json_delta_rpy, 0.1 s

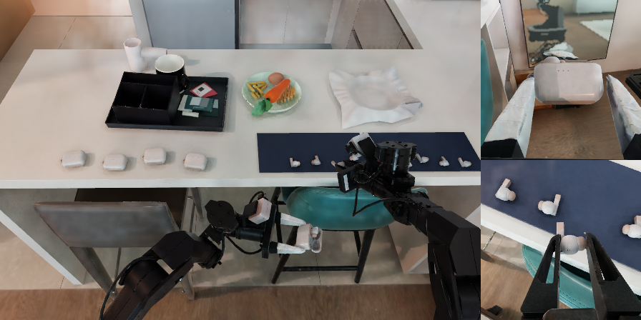R 535 -246 64, 76 37 -53, 47 -88 6, 23. L 341 -129 52, -16 -98 9, -99 17 2, 59. Camera 1 2 749, 62 1 -79, 4 -100 1

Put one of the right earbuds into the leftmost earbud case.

{"right": {"position": {"x": -10.1, "y": 2.5, "z": 2.3}, "rotation": {"roll": -1.2, "pitch": 0.6, "yaw": 2.5}, "grip": 0.00}, "left": {"grip": 0.19}}
